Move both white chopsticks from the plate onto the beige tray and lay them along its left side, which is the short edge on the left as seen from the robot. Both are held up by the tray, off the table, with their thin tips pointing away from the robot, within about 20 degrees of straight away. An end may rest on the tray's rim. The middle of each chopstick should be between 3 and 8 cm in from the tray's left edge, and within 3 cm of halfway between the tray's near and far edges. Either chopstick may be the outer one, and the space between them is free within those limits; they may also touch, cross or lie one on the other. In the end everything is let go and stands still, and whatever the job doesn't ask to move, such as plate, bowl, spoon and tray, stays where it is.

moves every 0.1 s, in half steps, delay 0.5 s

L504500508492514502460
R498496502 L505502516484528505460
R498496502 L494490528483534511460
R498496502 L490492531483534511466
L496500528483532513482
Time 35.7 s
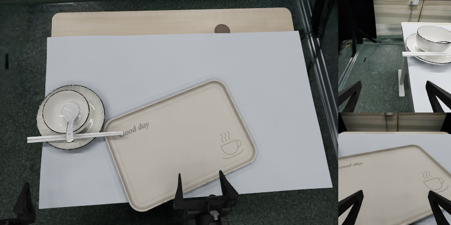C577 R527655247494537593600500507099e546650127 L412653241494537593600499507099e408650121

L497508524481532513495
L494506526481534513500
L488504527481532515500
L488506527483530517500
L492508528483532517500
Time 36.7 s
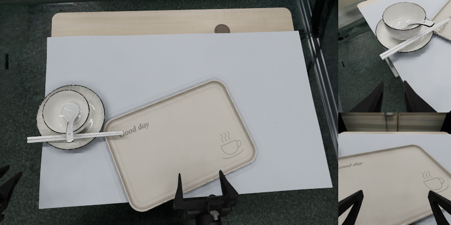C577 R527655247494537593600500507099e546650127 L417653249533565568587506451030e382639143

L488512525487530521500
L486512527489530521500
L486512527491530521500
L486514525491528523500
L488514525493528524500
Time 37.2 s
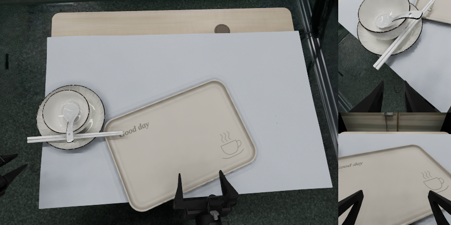C577 R527655247494537593600500507099e546650127 L419654255539578549566512426030e375629160

L497514524495526522500
L503512522495522516500
L515510517495520512500
L513510515497518510500
L511510513499518510500
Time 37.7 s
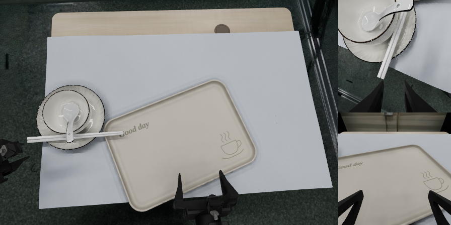C577 R527655247494537593600500507099e546650127 L420655260536587533541517411030e374618176

L511510511497516510500
L513508513497516510500
L512504509500510504500e507474522
L510500503e499484512
L498502496
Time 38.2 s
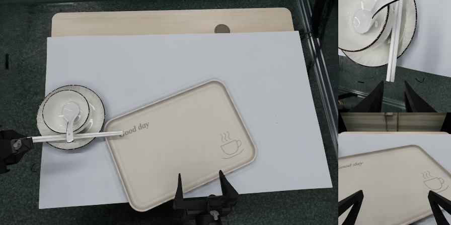C577 R527655247494537593600500507099e546650127 L419658265526593525518521404030e377609187

L492500500
L492500500
L492498500
L492498500
L492498500
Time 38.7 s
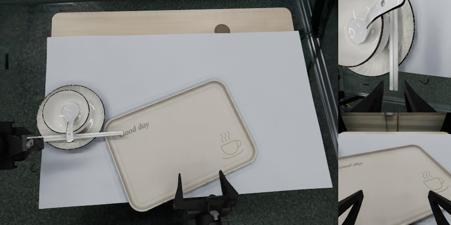C577 R527655247494537593600500507099e546650127 L422659267524594523507521403030e379605192

L492500500
L492500500
L490500499
L490500499
L490498499
L490498499
L490500499
L492500500
L490500499
L490500499
L490498499
L490500499
L490498499
L490500499
L492500500
L490500499
L490500499
L488510503
L488518505
L484524505
L488518503
L492514504
L494514504e499486510
L494516504e499484510
L490514499
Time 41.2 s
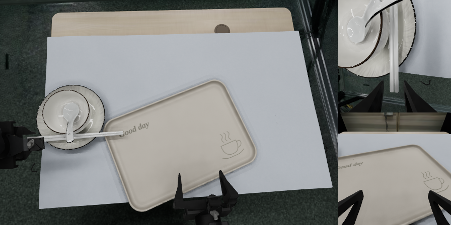C577 R527655247494537593600500507099e546650127 L422661268525594523507522403030e379605192

L482514501
L484508501
L486506499
L488502501
L488502501
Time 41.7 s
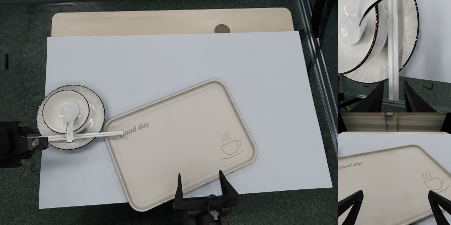C577 R527655247494537593600500507099e546650127 L422664268525594523507522403030e379603194

L488502501
L488500501
L490500501
L490500501
L490500501
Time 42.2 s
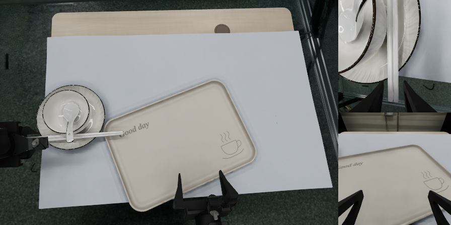C577 R527655247494537593600500507099e546650127 L422666268525594523507521403030e379603194

L490500501
L490500501
L490500501
L490500501
L490500501
L490500501
L490500499
L490500499
L492500500
L492502500
L492502500
L492500500
L492502500
L492502500
L492502500
L492500500
L488500499
L486500499
L484500499498498502470
L486502501498498502470
L490500501500498502484
L492502500500500502490
L496502498500500500490
L494502498500500500491
L502492496
L506484492
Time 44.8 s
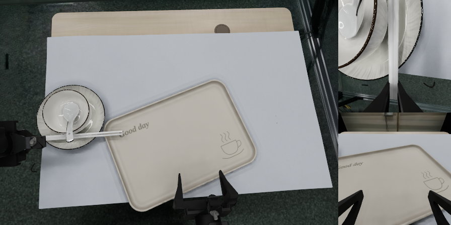C577 R527655247494537593600500507099e546650127 L420666269524594522508521403011e379602194

L511474477498496500491
L518464465498494498491
L514478463
L510490473500500496491
L505490484
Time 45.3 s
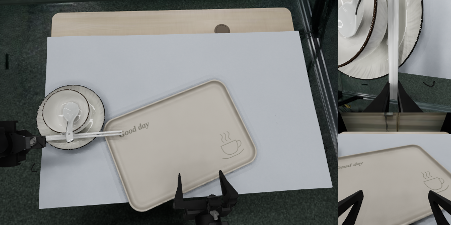C577 R527655247494537593600500507099e546650127 L420665268523595522508520402011e379603193

L505488486
L505490484500498498491e485500487
L503494482e485502487
L499496482
L503498486
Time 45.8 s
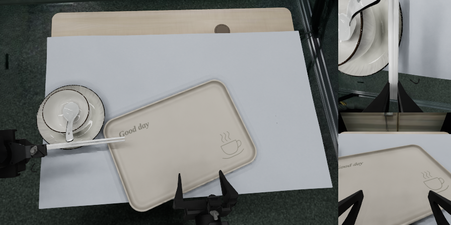C577 R527655247494537593600500507099e546650127 L423661262522596519511517402011e377607189

L505502490
L500502494
L500502494
L500502494
L500502494
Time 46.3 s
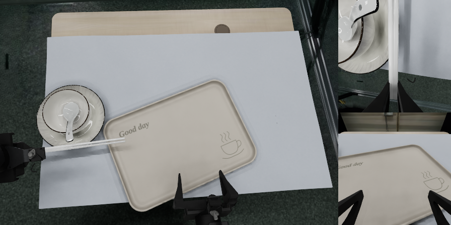C577 R527655247494537593600500507099e546650127 L423658260522595520513518402011e375607187

L500502494
L500502494
L498500496
hold
hold
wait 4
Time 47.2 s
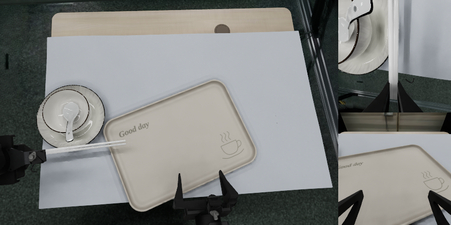C577 R527655247494537593600500507099e546650127 L424658259522595520512518402010e375608186

L515488485496484506491
L530476470493472514491
L550474463495474512491
L564470466496474506491e510508501
L574470470498474504491e515502511
L574476466496476506491
L574476472496472500491
L574478472498476502491e507444549
L566478476498474502491e513448549
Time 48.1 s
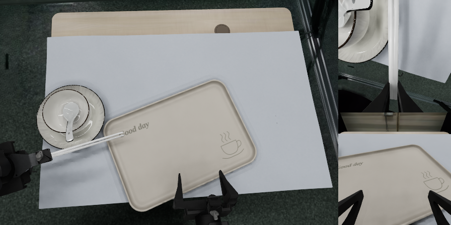C577 R527655247494537593600500507099e546650127 L424656254510598518530514406010e375611184

L555484477500474502491
L559492478498472498491
L572496474498472494491e540482538
L588492477500474492491
L585490481502476492491
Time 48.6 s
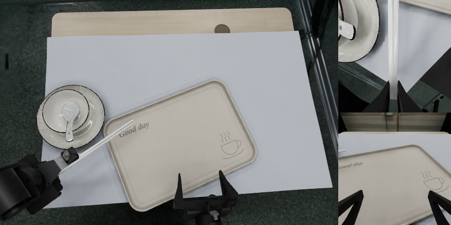C577 R527655247494537593600500507099e546650127 L441651245503599512562508422010e377606190

L583498479503474490491e560508532
L580508475502474492491e562508530
L578510477504474492491
L583506481507472490491
L586516475505472488491
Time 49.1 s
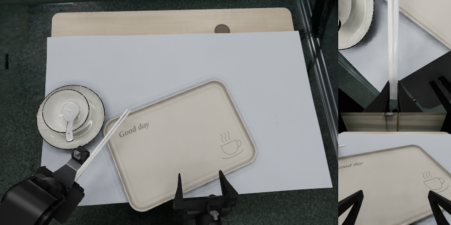C577 R527655247494537593600500507099e546650127 L452651240502599511585504447010e383602197

L582526473505472490491e577516519
L577530479506470492491e581512519
L571526488508472496491
L570530496508472494491
L561542488504476496491
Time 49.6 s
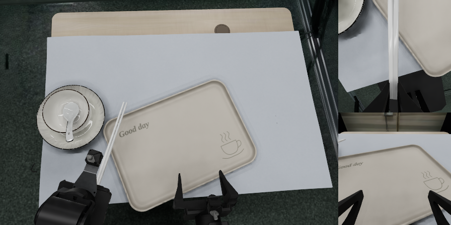C577 R527655247494537593600500507099e546650127 L466653236505599516597499476010e396606201

L549538489502478496491
L532516504504486498491
L526512506502490498491e532508496
L524514507504490500491e532510494
L528516502502492500491
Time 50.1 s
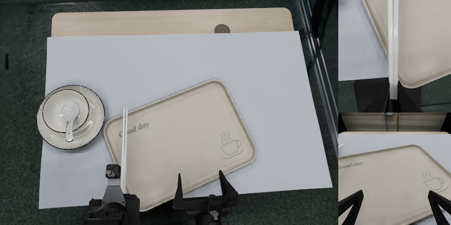C577 R527655247494537593600500507099e546650127 L480659232506597523600494501010e412612202

L530514498502492498491
L524512497500494498491
L520510501
L520508505502496498491
L522510503502494498491
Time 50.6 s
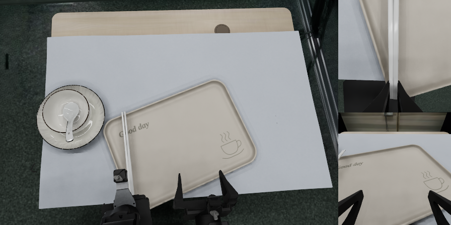C577 R527655247494537593600500507099e546650127 L485666231503596527599493514010e420618199

L522510501
L520504503
L514498505
L512496505
L514496505
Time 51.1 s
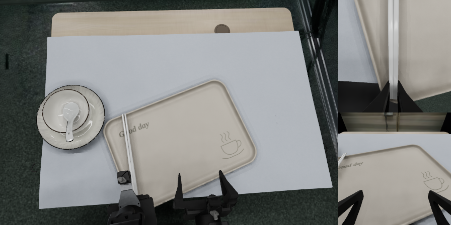C577 R527655247494537593600500507099e546650127 L487670230503596528598492518010e423622196

L514496505
L514496505
L514496505
L514496505
L510496503
L504498502
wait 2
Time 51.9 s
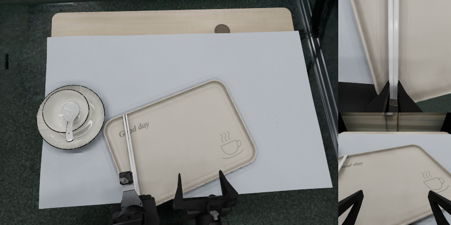C577 R527655247494537593600500507099e546650127 L488671230503596528598492519010e424624194

L502498500500498500516
L502498500500498500516
L504498502500500500513
hold
hold
hold
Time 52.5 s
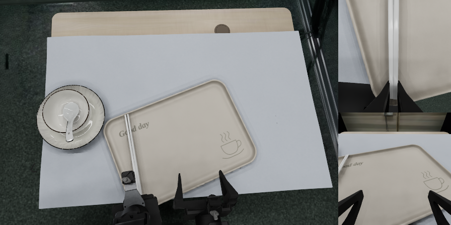C577 R527655247494537593600500507099e546650127 L490671230503596528598491519011e426624194

hold
L498484500
L494470498
L480440501504508500536
L466420498504516500536
L440426496504520500522
L428436494504520502500
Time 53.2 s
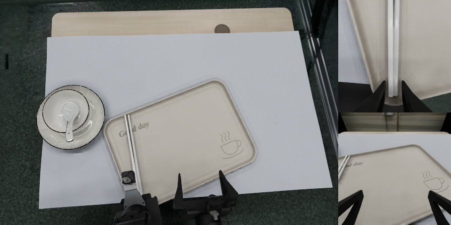C577 R527655247494537593600500507099e546650127 L490671230503596527598492520024e425623195

L450462491502514502500
L480482497504508502500
L494500492
L495504490
L494502492
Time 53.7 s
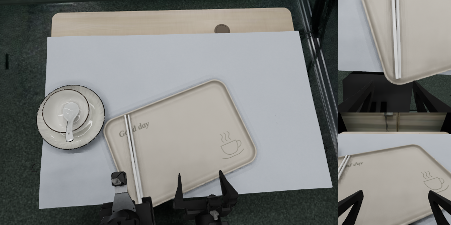C577 R527655247494537593600500507099e546650127 L484656229506596527599491512059e419615201

L494502492
L494502492
L496502494
L494502500
L492502500
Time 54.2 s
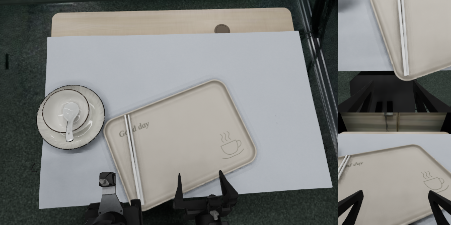C577 R527655247494537593600500507099e546650127 L480652230506596528599492508059e413610204

L492502500
L492502500
L492504502
L492504502
L494504500
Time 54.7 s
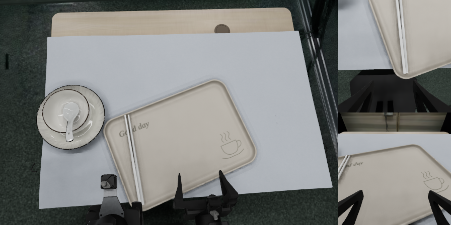C577 R527655247494537593600500507099e546650127 L481652229507596528599491507059e413610204

L494504500
L494504502
L494502502
L494502502
L494502502
L494502502
L494504502
L494504500
L496502500
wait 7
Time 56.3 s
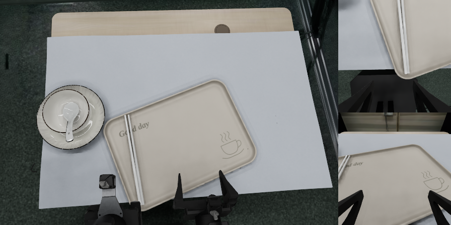C577 R527655247494537593600500507099e546650127 L480652229506596528599492507059e413610204

hold
hold
hold
hold
hold
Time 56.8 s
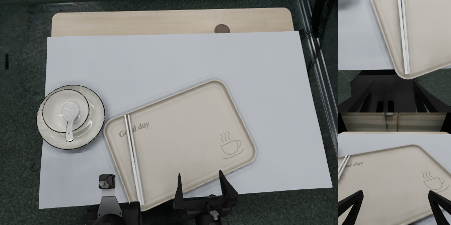C577 R527655247494537593600500507099e546650127 L480652229506596528599492507059e412610204

hold
hold
hold
hold
hold
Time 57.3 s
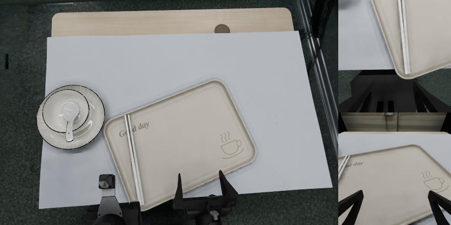C577 R527655247494537593600500507099e546650127 L480652229506596528599492507059e412610204

done
